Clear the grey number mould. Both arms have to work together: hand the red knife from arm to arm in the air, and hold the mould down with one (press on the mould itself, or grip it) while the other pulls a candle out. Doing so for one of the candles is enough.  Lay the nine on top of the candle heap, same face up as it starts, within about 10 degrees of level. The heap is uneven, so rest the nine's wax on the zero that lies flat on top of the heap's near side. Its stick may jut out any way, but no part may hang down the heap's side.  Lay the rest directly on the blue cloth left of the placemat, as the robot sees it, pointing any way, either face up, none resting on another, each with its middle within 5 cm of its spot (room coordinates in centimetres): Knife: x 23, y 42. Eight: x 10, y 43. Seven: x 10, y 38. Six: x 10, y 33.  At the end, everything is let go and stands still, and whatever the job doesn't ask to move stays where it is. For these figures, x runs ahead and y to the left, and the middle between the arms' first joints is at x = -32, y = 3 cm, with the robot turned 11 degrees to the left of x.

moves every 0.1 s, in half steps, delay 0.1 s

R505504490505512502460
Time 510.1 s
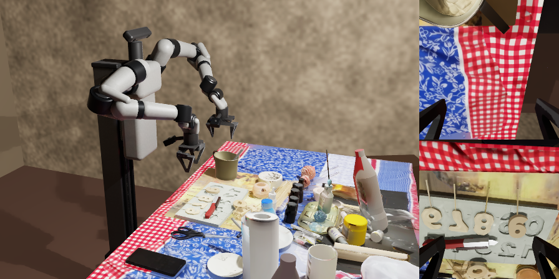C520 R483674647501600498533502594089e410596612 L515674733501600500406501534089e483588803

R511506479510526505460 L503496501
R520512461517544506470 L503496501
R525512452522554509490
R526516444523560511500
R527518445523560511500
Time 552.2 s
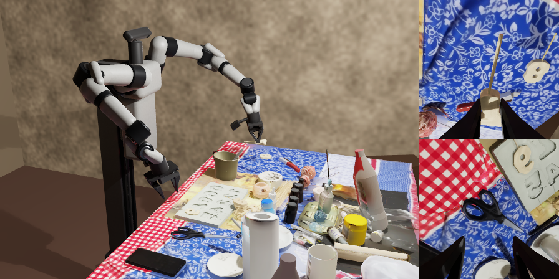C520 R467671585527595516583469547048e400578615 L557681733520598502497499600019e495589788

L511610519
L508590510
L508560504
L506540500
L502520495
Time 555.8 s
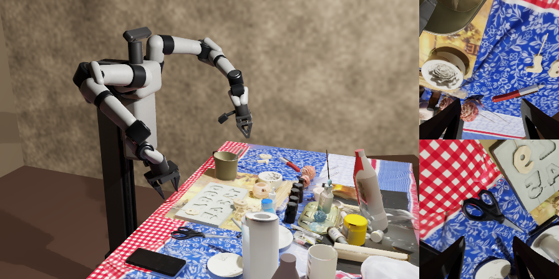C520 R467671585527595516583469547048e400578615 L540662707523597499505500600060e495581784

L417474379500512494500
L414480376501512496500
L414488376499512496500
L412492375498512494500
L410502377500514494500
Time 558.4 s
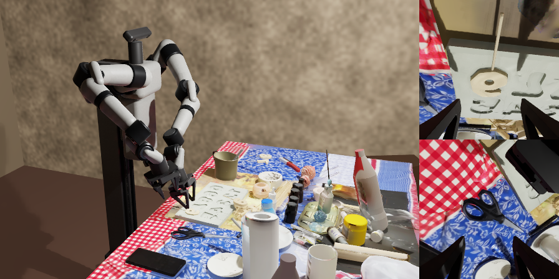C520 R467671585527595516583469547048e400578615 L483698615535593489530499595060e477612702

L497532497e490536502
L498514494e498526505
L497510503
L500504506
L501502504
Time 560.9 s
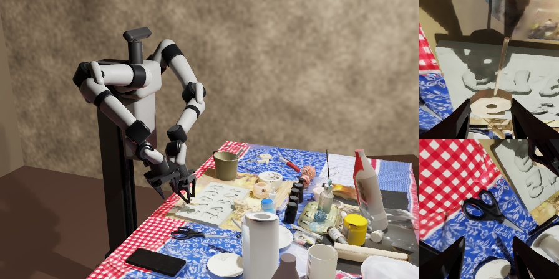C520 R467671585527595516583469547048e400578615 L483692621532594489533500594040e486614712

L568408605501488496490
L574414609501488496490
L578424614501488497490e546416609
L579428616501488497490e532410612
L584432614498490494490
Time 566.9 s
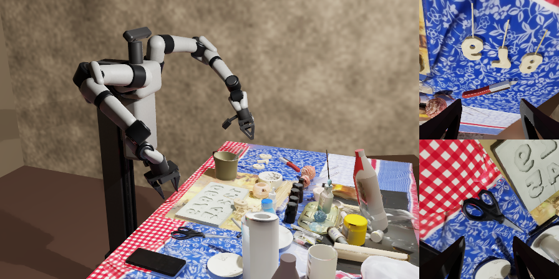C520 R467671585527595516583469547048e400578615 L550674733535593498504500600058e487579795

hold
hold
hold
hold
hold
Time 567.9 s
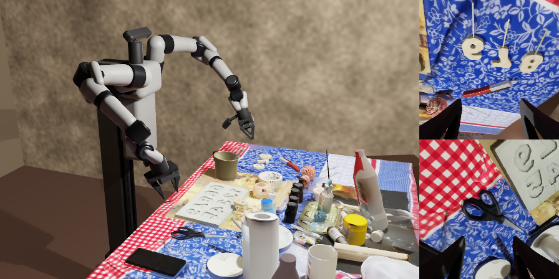C520 R467671585527595516583469547048e400578615 L550673733536593498504500600058e487579795

hold
hold
hold
hold
hold
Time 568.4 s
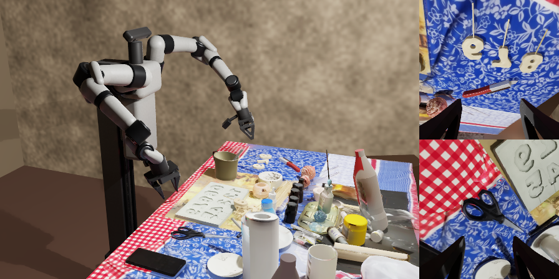C520 R467671585527595516583469547048e400578615 L550673733536593498504500600058e487579795

done
